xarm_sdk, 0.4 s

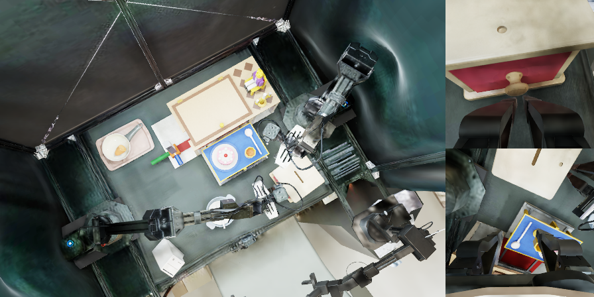R -65 -266 221, 17 10 -98, -50 87 1, 52. L -202 -192 55, -3 -67 -74, -100 5 -1, 5. Camera -109 9 1459, 12 -7 -99, -48 -88 0
right.set_servo_cartesian([-65.5, -265.9, 221.0, 179.6, 11.4, -150.3])
right.set_gripper_position(709)
left.set_servo_cartesian([-201.9, -192.3, 55.1, -179.6, -42.3, -93.4])
left.set_gripper_position(73)

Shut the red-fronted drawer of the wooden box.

right.set_servo_cartesian([-65.5, -265.9, 221.1, 179.6, 11.3, -150.2])
right.set_gripper_position(708)
left.set_servo_cartesian([-199.1, -195.0, 61.5, -179.8, -43.1, -93.0])
left.set_gripper_position(64)
